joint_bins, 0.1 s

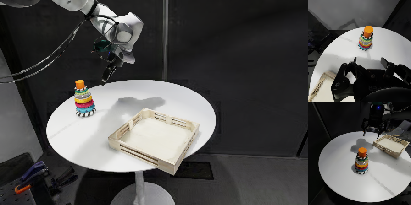R joints 7 39 13 -85 22 108 57, 588 300 192, -36 39 -85, 75 67 -1, 88. Camera 184 -484 528, 61 64 -48, 72 -69 -1

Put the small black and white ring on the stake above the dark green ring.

127 129 128 130 129 127 128 255
